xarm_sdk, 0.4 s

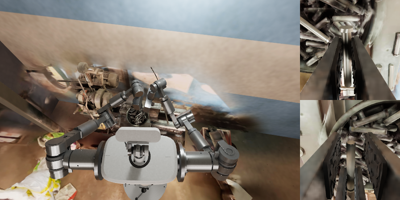R 475 -2 279, 4 18 -98, -99 17 -1, 21. L 484 39 282, -1 -8 -100, 99 -17 1, 7. Camera -126 -36 1414, 51 0 -86, 2 -100 1
right.set_servo_cartesian([475.3, -1.7, 279.4, -179.4, 10.9, -99.5])
right.set_gripper_position(190)
left.set_servo_cartesian([483.6, 38.7, 281.6, 179.6, 4.6, 80.2])
left.set_gripper_position(67)

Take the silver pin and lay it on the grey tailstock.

right.set_servo_cartesian([476.1, -2.4, 279.5, -179.3, 11.0, -99.5])
right.set_gripper_position(0)
left.set_servo_cartesian([483.1, 38.8, 281.5, 179.7, 4.6, 80.2])
left.set_gripper_position(185)
